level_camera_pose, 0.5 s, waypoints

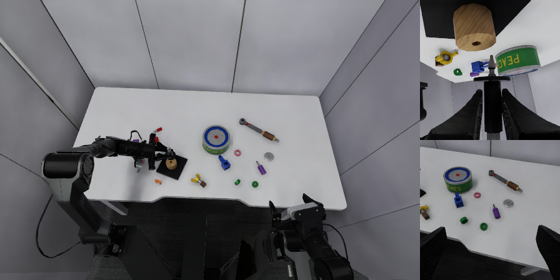R 258 697 179, -16 52 84, 98 -4 20, 100. L -146 826 405, 85 52 14, -8 -14 99, 18. Camera 936, 2 87 49, 100 -2 0
R564674295484552584598496520100 L464706351585552514492486599018

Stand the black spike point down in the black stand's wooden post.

L463707349585549517481500598000
